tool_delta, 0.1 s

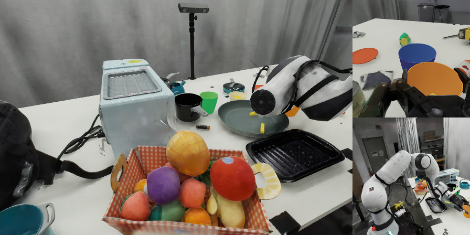R 465 311 633, 71 28 64, 67 -1 -74, 77. Camera 380, -2 52 85, 100 4 0

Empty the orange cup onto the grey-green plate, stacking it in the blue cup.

R494499503500496500460
